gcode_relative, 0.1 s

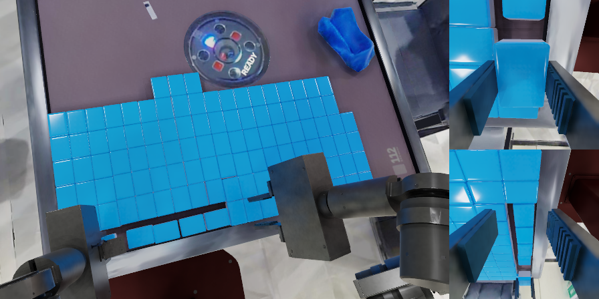R 357 -204 124, -1 31 -95, -100 -3 0, 41. L 345 90 64, 0 0 -100, -100 -7 0, 36. Camera 386 -45 653, 18 -21 -96, -18 -97 18

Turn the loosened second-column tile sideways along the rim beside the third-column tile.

T1 G91 G1 X0.0 Y0.0 Z0.0 A0.0 B0.0 C0.0 S40.6
T2 G91 G1 X-1.6 Y-2.4 Z-1.1 A-0.2 B0.2 C-0.1 S0.0
